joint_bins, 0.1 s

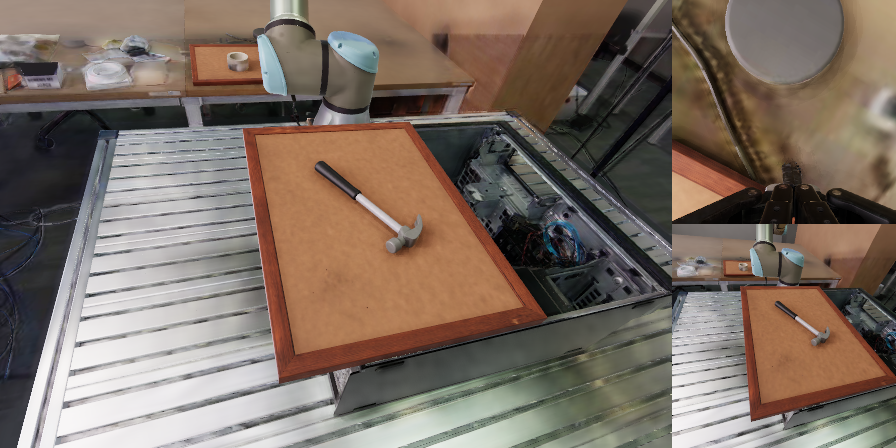R joints -100 -39 72 -123 -90 -217, 4 -769 -42, 0 0 -100, -88 -47 0, 1. Camera 301 744 508, -28 -63 -73, -95 29 12

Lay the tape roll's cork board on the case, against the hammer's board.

127 126 131 126 128 127 1
